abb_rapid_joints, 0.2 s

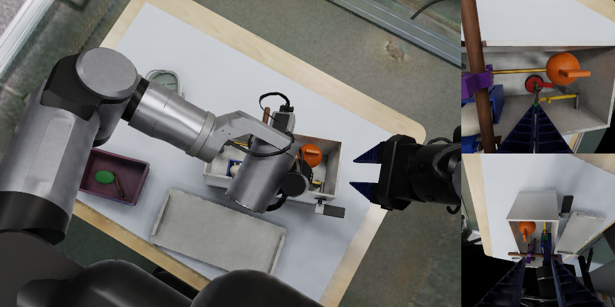R joints -53 -44 39 -86 -83 80 19, 385 -82 252, -5 41 -91, -94 -32 -9, 39. L joints -65 36 -83 -99 46 65 -20, 341 28 134, 26 -11 -96, 33 -92 20, 5. Camera 149 44 1125, 17 10 -98, 50 -86 0
T_ROB_R: MoveAbsJ [-53.3,-44.1,39.0,-86.1,-83.2,80.2,19.4], vmax, fine, tool0;
T_ROB_R: g_MoveTo 38.8;
T_ROB_L: MoveAbsJ [-65.4,36.0,-83.3,-99.5,46.3,64.8,-20.1], vmax, fine, tool0;
T_ROB_L: g_MoveTo 5.2;

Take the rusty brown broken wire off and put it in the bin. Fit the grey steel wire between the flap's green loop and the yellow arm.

T_ROB_R: g_MoveTo 40.0;
T_ROB_L: MoveAbsJ [-66.2,35.6,-83.0,-99.5,47.1,66.0,-20.2], vmax, fine, tool0;
T_ROB_L: g_MoveTo 0.0;
